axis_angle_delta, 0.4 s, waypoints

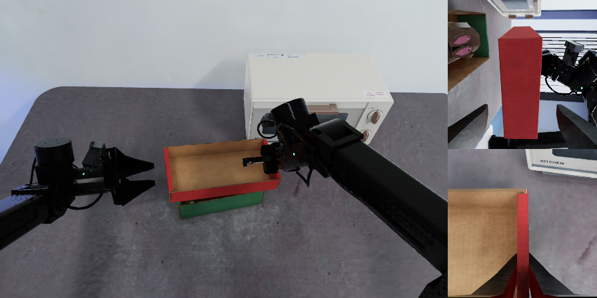R 416 -120 160, 47 20 -86, 19 -97 -12, 8. L 364 144 187, 18 -98 -11, 2 -11 99, 63. Camera 3 -5 739, 62 -1 -79, -1 -100 1

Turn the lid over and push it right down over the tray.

right position: 0.0 0.0 0.0; rotation: 0.37 -0.93 0.04 0.1; gripper: 0.0
left position: 0.7 -2.8 -0.4; rotation: -0.86 -0.19 0.47 0.6; gripper: 6.2
